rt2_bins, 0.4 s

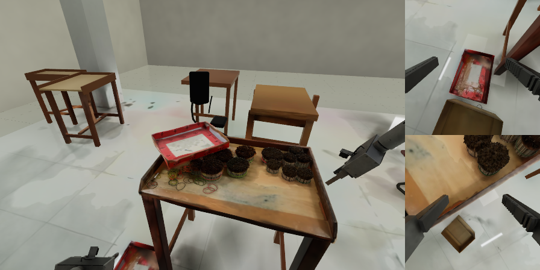R 661 -469 108, 30 28 -91, 68 -74 0, 75. L 579 400 -233, 70 2 -71, 0 -100 -3, 92. Base. Camera 136 -2 578, 87 0 -49, 0 -100 0

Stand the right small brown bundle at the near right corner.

0 128 128 128 128 128 128 49 128 128 128 128 128 128 0 141 119 136
